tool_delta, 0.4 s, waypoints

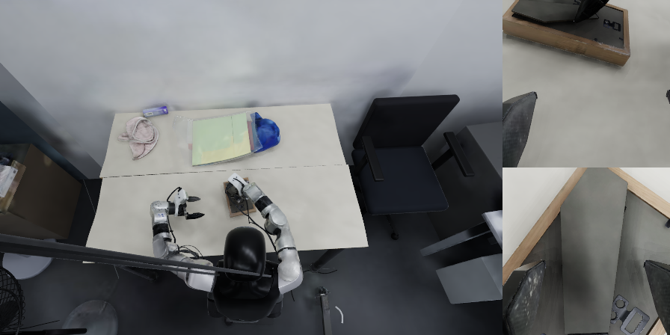R -60 1145 511, -39 85 35, 66 -1 75, 61. L -218 1107 427, 90 39 21, 33 -29 -90, 81. Camera 1192, 0 87 49, 100 0 0

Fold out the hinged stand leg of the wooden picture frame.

R493498511502500500501 L500500500500500500500
